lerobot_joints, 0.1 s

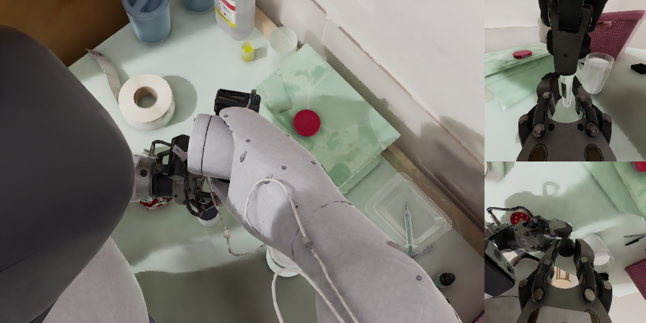R joints 26 -86 -36 -99 45 37 38, 339 31 153, 10 9 -99, 65 -76 0, 32. L joints 104 -88 -79 -89 108 -32 33, 341 26 107, 69 -72 5, -72 -69 0, 20. Camera 165 -180 1105, 20 23 -95, 76 -65 0
{"right_j1.pos": 26.2, "right_j2.pos": -86.1, "right_j3.pos": -35.9, "right_j4.pos": -99.4, "right_j5.pos": 44.6, "right_j6.pos": 36.8, "right_j7.pos": 37.8, "right_grip.pos": 27, "left_j1.pos": 104.3, "left_j2.pos": -88.0, "left_j3.pos": -79.3, "left_j4.pos": -89.2, "left_j5.pos": 108.3, "left_j6.pos": -31.6, "left_j7.pos": 32.8, "left_grip.pos": 17}

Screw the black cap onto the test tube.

{"right_j1.pos": 25.2, "right_j2.pos": -85.6, "right_j3.pos": -34.7, "right_j4.pos": -99.8, "right_j5.pos": 47.2, "right_j6.pos": 41.0, "right_j7.pos": 35.9, "right_grip.pos": 0, "left_j1.pos": 104.3, "left_j2.pos": -88.0, "left_j3.pos": -79.3, "left_j4.pos": -89.2, "left_j5.pos": 108.3, "left_j6.pos": -31.6, "left_j7.pos": 32.8, "left_grip.pos": 0}
